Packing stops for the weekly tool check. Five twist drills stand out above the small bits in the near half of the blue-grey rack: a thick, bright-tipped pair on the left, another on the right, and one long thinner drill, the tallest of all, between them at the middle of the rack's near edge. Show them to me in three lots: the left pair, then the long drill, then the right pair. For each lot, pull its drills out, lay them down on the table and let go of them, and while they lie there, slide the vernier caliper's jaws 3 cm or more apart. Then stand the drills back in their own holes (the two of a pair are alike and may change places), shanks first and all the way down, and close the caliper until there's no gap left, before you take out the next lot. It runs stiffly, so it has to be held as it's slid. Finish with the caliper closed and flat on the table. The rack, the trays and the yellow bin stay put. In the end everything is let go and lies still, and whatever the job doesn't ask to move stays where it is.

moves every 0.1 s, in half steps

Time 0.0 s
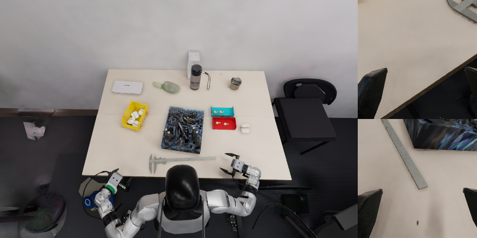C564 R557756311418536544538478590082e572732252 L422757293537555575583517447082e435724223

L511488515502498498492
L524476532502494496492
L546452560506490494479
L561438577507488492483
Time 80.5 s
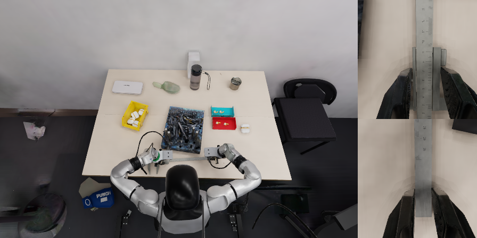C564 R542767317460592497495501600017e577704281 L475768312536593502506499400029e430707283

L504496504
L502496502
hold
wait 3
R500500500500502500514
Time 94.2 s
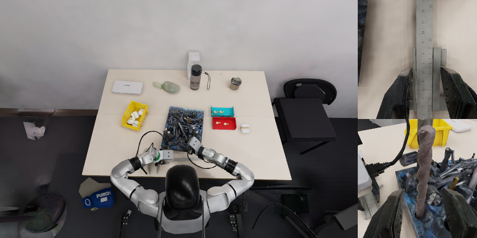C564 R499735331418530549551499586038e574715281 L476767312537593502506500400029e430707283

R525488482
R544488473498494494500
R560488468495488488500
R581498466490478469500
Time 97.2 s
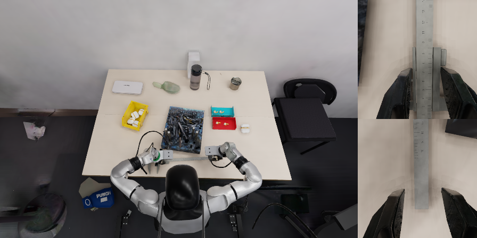C564 R542763318460592497495501600038e577706279 L476767312537593502506500400029e430707283

R502530498
R502526498
R500520498
R498516498
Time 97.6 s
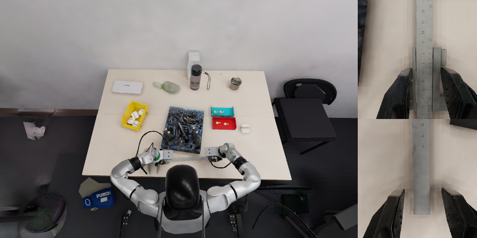C564 R543767318460592497495501600038e577708279 L476767312537593502506500400029e430707283

R498510498500500500462
R498510496500500500462
R499508490496500500476
R501508490496500500484 L502500494
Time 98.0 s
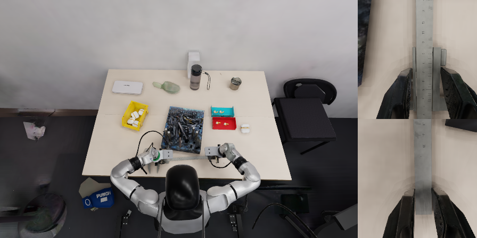C564 R543767319460592499495499600017e577708279 L476767313536593503507501400029e430707283

R503508492496500500484 L502500496
R503508492496502500484 L502500496
R501502492 L502500496
R501498490 L502500496
R501498492 L498502496
R500498494 L496502500
L482502499
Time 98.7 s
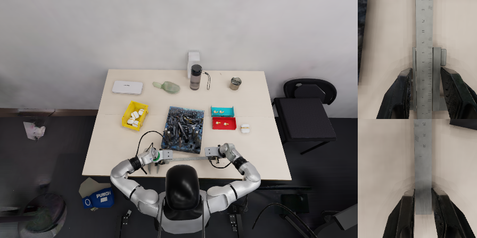C564 R543767318460592497495501600017e577707279 L475767312537593502506500400029e430707282

L468502498
L460502499
L462504501
L472504502
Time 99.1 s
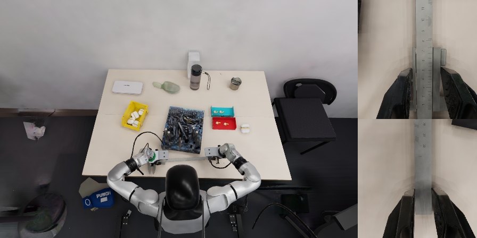C564 R543767317460592497495501600017e577707279 L470767312537593501506499400029e428706279

L476504502
L476504502
L476504500
L478504500
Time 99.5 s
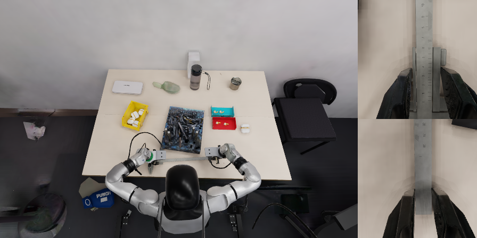C564 R543767317460592497495501600017e577707279 L467767311538593501505499400029e426705277

L480504503
L486504503
L488504501
L492506501
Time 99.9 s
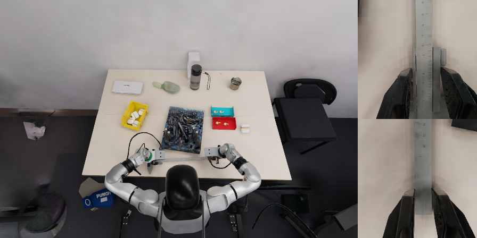C564 R542767317460591497495501600017e577707279 L466767312538592502505500400029e426705277

L496506502
L496506502
L494506502
L494506504
L494506504
L494506504
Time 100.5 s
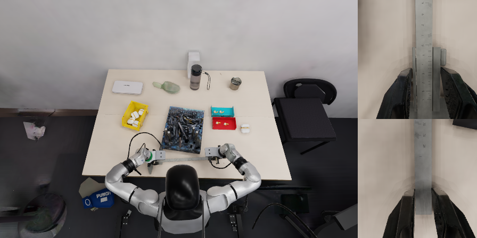C564 R543767317460592497496502600017e577707279 L466767311538593501505499400029e426705277

L494504504
L494504504
L494502502
L494502502
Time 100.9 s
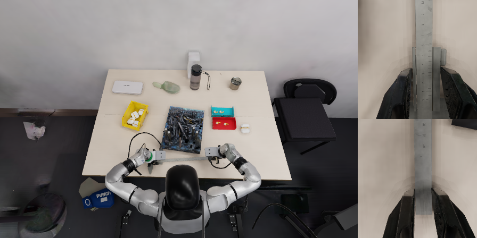C564 R543767317460592497496501600017e577707279 L466768312538593502505500400029e426705277

L494502502
L494502502
L496502500
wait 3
R500500500500498500514
R500500500500498500509
R500500500500498500506
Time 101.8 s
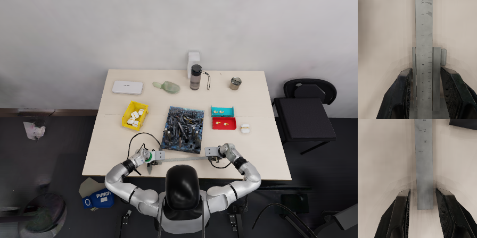C564 R543767318460592498496501600026e577707279 L465768311537593502506500400029e426705277

L504498500
L504498500
L504498500
R500488498 L504498502
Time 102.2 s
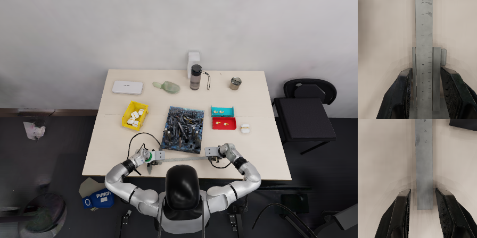C564 R543766318460592498495501600025e577707279 L465768311537593502506500400029e426705277

R500476498
R498454500502506504509
R490438499503510510509 L504498500
R484428505508524525505
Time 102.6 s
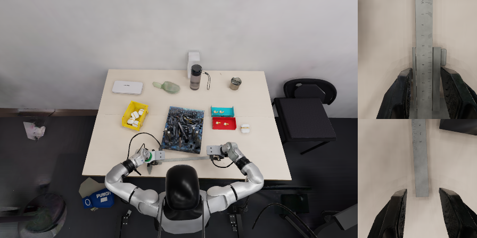C564 R544759318459591502500498600033e578702276 L465768311537593502506500400029e426705277

R477426508511536537500
R473426512515542543500
R469424516517542545500
R467428518519544547500
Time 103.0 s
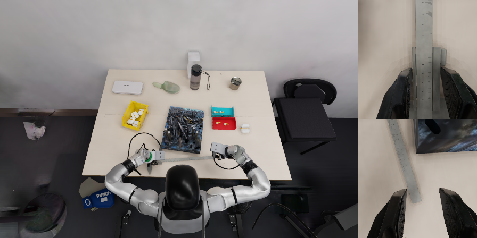C564 R542747320444580522526492596033e580693269 L465768312537593502506500400029e426705277

R468434520519546547500
R466444524519546547500
R466454526519546547500
R468470528517546547500
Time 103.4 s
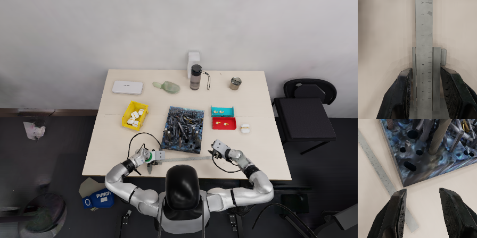C564 R537737325435559548553490584033e579687265 L465768312537593502506500400029e426705277

R470478530515546545500
R469486536511542539500
R469492538510536533500
R469500540506526523500
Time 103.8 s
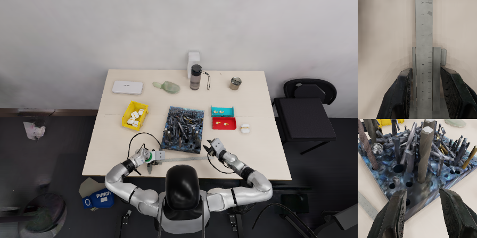C564 R531734331437539567572497569033e580692267 L465768312537593502506500400029e426705277

R469500542503520514500
R475502534502512506500
R486504525500508504500
R499506514498506500500
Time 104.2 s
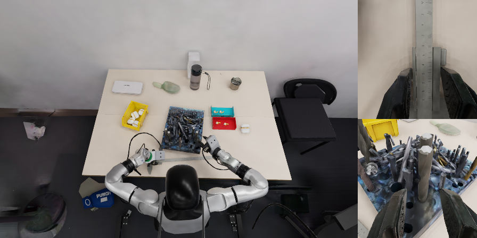C564 R526734336439534571576501565033e580700271 L465768312537593502506500400029e426705277

R502504506
hold
hold
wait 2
R495504508
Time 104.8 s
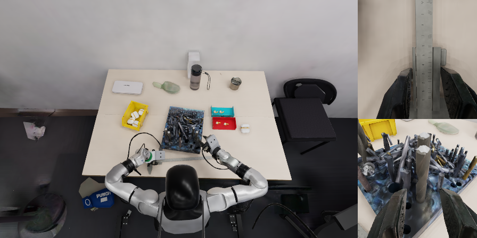C564 R526734337440534572577501564033e580701272 L465768312537593502506500400029e426705277

R489508515
R482512525
R482516531
R484520529
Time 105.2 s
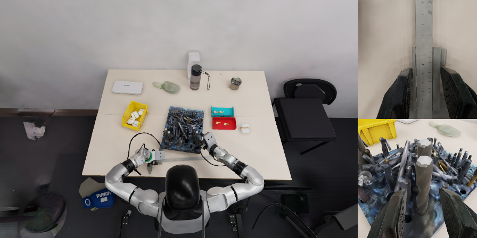C564 R522735341439533572577502564033e579705275 L465768312537593502506500400029e426705277

R488518523
R493514516
R495510512
R498506506500500498467
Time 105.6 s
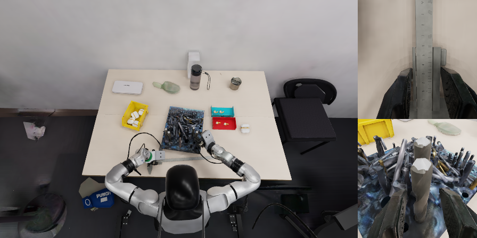C564 R520738345440534572578502563027e577709279 L465768312537593502506500400029e426705277

R498504502502500498467
R500502500502500498481
R500500500502500498485
R500502500500500500485
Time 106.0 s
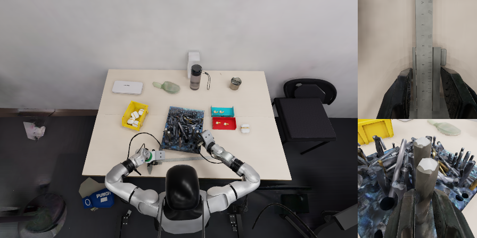C564 R520738345440534573578501563016e577709279 L465768312537593502506500400029e426705277

R500502500500500500485
R500500498
hold
R500490498
R500478498
R498454498
R500432502
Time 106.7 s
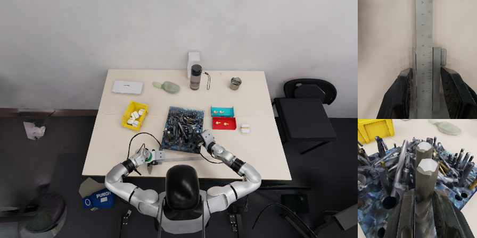C564 R520735345441536572577500563016e577706279 L465768312537593502506500400029e426705277

R500422504
R498426502
R502436500
R506444496
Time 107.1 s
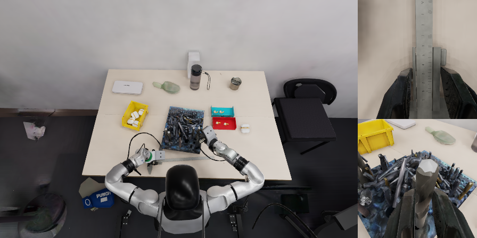C564 R522724345442536573578500562016e578700277 L465768312537593502506500400029e426705277

R527462484498496498490
R544470473494494494490
R571486467482490479490
R581500464470486468490
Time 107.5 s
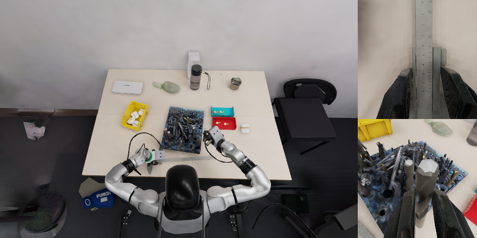C564 R530722341443544569576497565016e579692271 L465768312537593502506500400029e426705277

R588514474463484457490
R589524486459486451490
R589534494458488447490
R596538497458492443490
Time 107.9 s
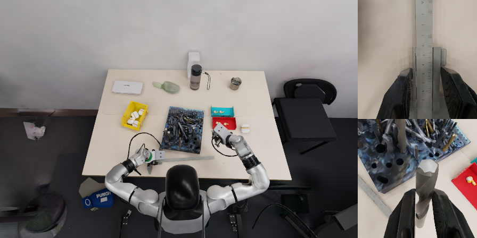C564 R544726337454576546564493577016e578692276 L465768312537593502506500400029e426705277

R598548497458494441490
R597558495456494441490
R587566494456490441490
R583572494456490439490
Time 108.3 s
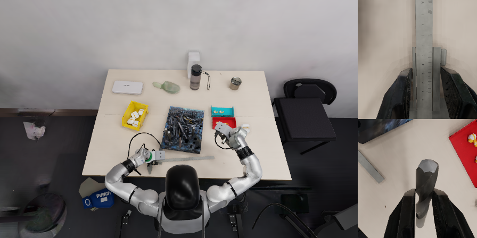C564 R557736337481596522555492583016e573693285 L465768312537593502506500400029e426705277

R575578493458488439490
R571582495458488441490
R567584495460488441490
R566580497462488441490
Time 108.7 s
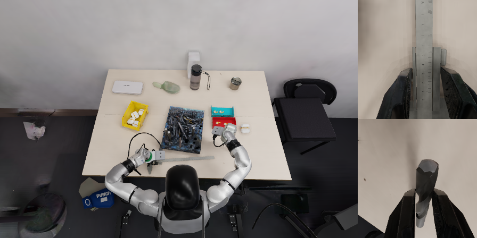C564 R566752336514599496543497590016e565699295 L465768312537593502506500400029e426705277

R556566498471492454490
R546556495480498468490
R532540498493502483490
R522532502499502490490
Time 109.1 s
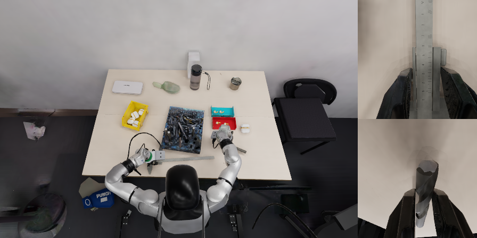C564 R571763336530594486539502592016e557706300 L465768312537593502506500400029e426705277

R514522503500502494490
R510516503
R510508503
R508506503
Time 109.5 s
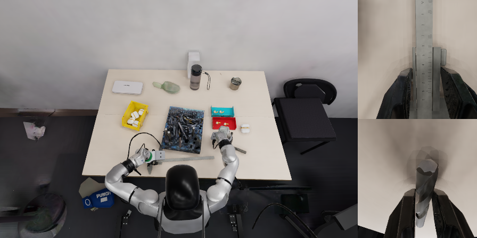C564 R572767336531594485539501592016e556709300 L465768312537593502506500400029e426705277

R504500500
R504498500
hold
R502496500
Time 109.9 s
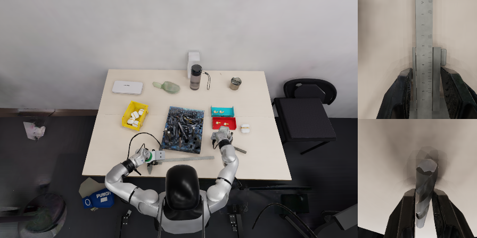C564 R572767336531594486539501592016e555709300 L465768312537593502506500400029e426705277

R502496500
R504496500
R504496500
R502496500
hold
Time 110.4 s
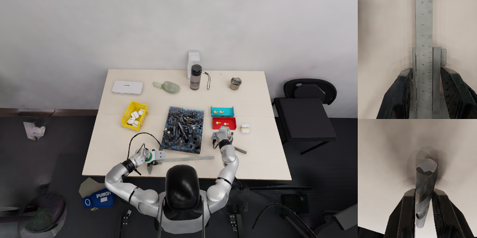C564 R573767336532594485540501592016e555709300 L465768312537593502506500400029e426705277

hold
hold
hold
hold
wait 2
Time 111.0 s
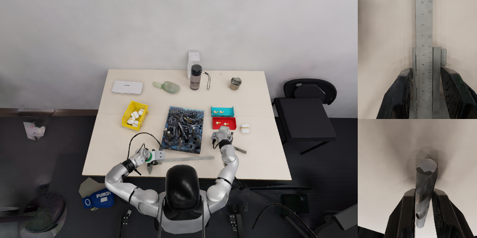C564 R572767336532594486539501592016e555709300 L465768312537593502506500400029e426705277

R502500500502502500514
R502500500500502500509
R500502500500500500506
hold
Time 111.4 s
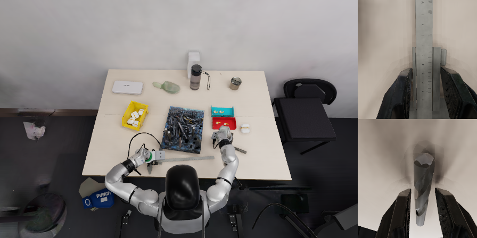C564 R573767336532594486540500592025e555709300 L465768312537593502506500400029e426705277

hold
hold
R500488498500500500504
R500474498
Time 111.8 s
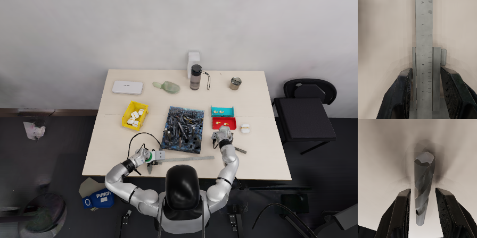C564 R573765336532594486540500592026e557708300 L465768312537593502506500400029e426705277

R490450499505502508509
R482436501511504515507
R460430499522508532500
R438430499531508548500
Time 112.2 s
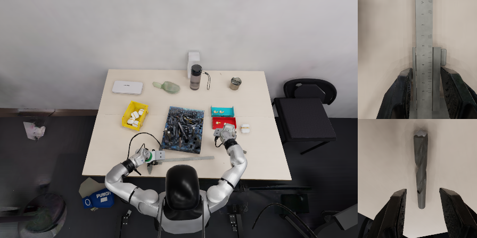C564 R571754336521598494545496589034e564700296 L465768312537593502506500400029e426705277

R424432500538510557500
R417430506542510559500
R413440506542510559500
R413444504542510559500
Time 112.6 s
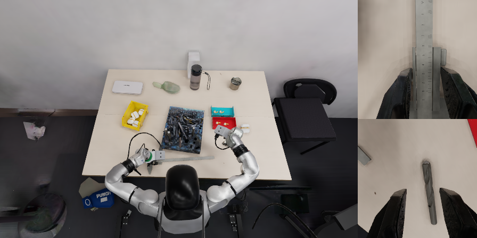C564 R561744335489598517555492583034e573695286 L465768312537593502506500400029e426705277

R410452503542510559500
R405452505544510559500
R401458507546510560500
R399456509548510562500
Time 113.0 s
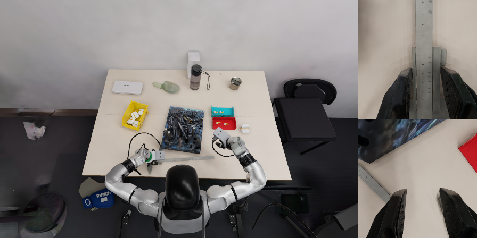C564 R548741334463584540565493576034e578696277 L465768312537593502506500400029e426705277

R397456512550510562500
R399452517550512562500e510492467
R406454525546510556500e505510488
R416462526540510551500
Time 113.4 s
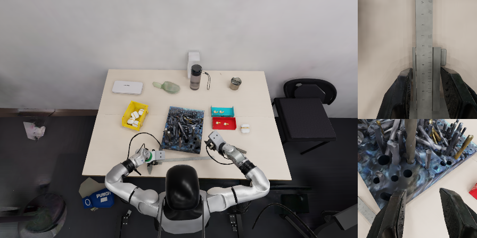C564 R534736337445558560571495570034e580696271 L465768312537593502506500400029e426705277

R434482531527508538500
R449486538520508528500
R469490536515506515500
R486494531512506507500
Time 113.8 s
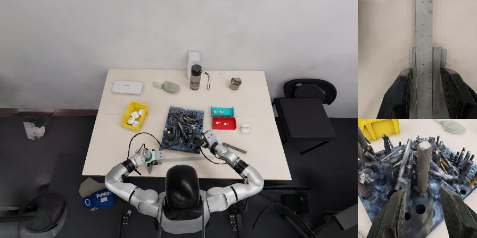C564 R523734342437537568574502567034e579706276 L465768312537593502506500400029e426705277

R495494518506504502500
R497492510
R502496502
R500496500
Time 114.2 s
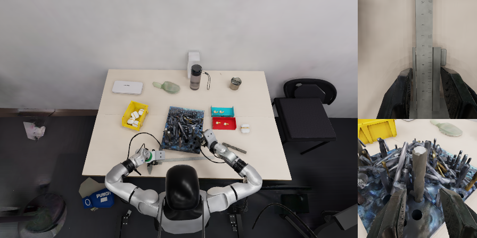C564 R522734344438536570575501566034e578708277 L465768312537593502506500400029e426705277

R500494500
R500494500
R500494500
R500496500
hold
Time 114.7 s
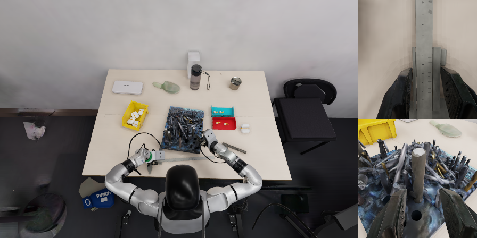C564 R522734344438536570575501566034e578708277 L465768312537593502506500400029e426705277

hold
hold
R492502505
R485504513
R478510522
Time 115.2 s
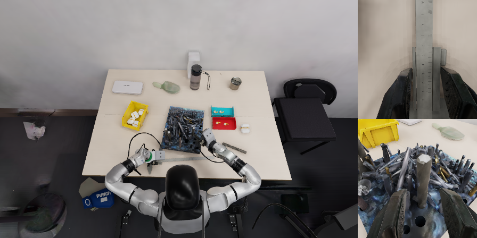C564 R520733345437534570575502566034e577709278 L465768312537593502506500400029e426705277

R480518529
R482520529
R486518525
R493516520
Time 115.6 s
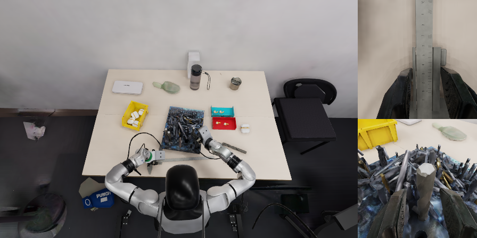C564 R516735349437534570575502566034e574713283 L465768312537593502506500400029e426705277

R495512514
R499506508500500496466
R500502504502500498466
R500502502502500498480
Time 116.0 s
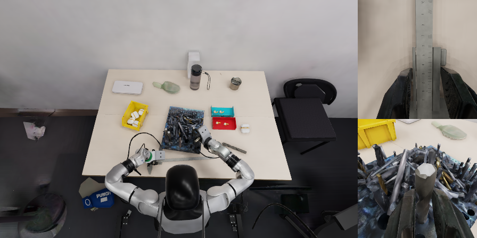C564 R516736350438535570575502566016e573714284 L465768312537593502506500400029e426705277

R500500502502500498485
R500502502500500498485
R500502502500500498485
hold
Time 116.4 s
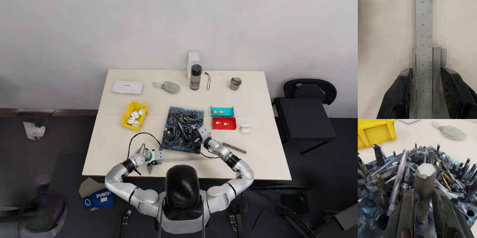C564 R515736351438535570575501566016e573714284 L465768312537593502506500400029e426705277

R500500500
R502490500
R502478500
R502456500
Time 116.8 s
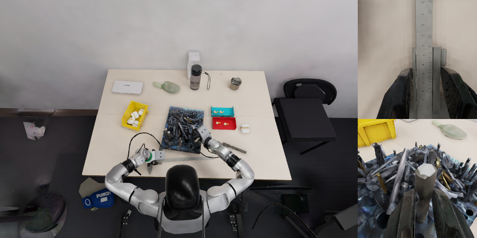C564 R516736350438537570575500566016e573713284 L465768312537593502506500400029e426705277

R500436502
R500422502
R498420502
R500424500
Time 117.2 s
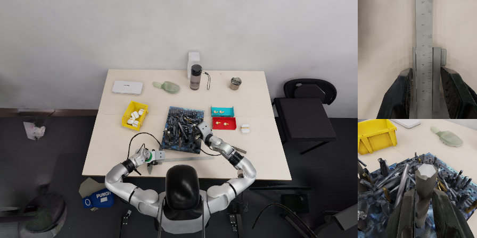C564 R516727351439538570575500566016e573708285 L465768312537593502506500400029e426705277

R500432500
R507448488
R516462479
R541474459492494493490
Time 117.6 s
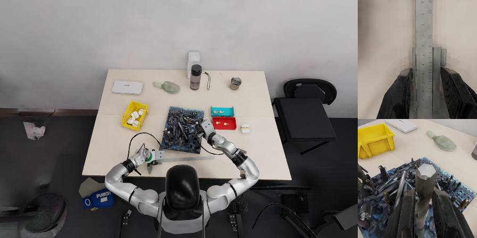C564 R519719350440538571576499565016e575703284 L465768312537593502506500400029e426705277

R555482440483490483490
R567498437472488468490
R567516441465484461490
R572530451461484455490
